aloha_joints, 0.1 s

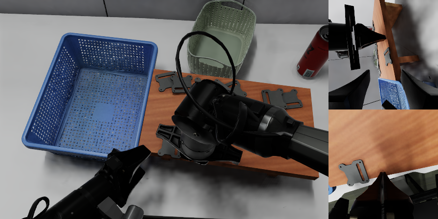R joints 55 102 -75 -8 67 77, 209 -41 137, 11 -5 -99, -31 -95 2, 0. L joints -71 81 -7 -42 -55 104, 180 63 152, 71 -63 -31, -25 19 -95, 57. Camera -2 11 691, 48 2 -88, 5 -100 0
[-1.245, 1.411, -0.115, -0.731, -0.965, 1.809, 0.57, 0.952, 1.778, -1.307, -0.135, 1.166, 1.340, 0.00]

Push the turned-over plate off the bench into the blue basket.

[-1.242, 1.385, -0.099, -0.712, -0.942, 1.812, 0.58, 0.941, 1.802, -1.307, -0.113, 1.134, 1.311, 0.00]
